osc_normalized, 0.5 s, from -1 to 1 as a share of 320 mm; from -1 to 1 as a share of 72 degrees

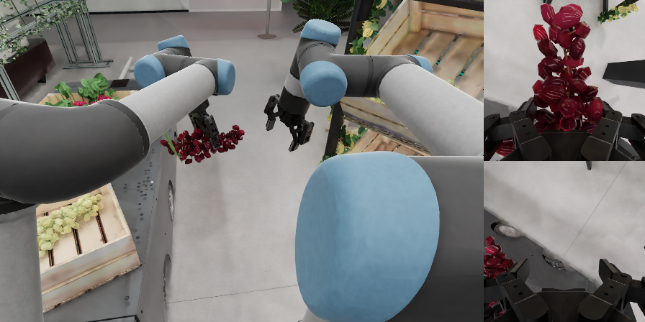R 506 -168 317, 18 17 -97, -84 -49 -24, 85. L 599 21 258, -22 -27 -94, -88 -37 31, 69. Camera -129 31 738, 79 -11 -61, -14 -99 0

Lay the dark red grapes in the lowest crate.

[0.253, 0.260, -0.006, 0.131, -0.016, -0.103, -1.00, 0.000, 0.000, 0.000, 0.000, 0.000, 0.000, 0.32]
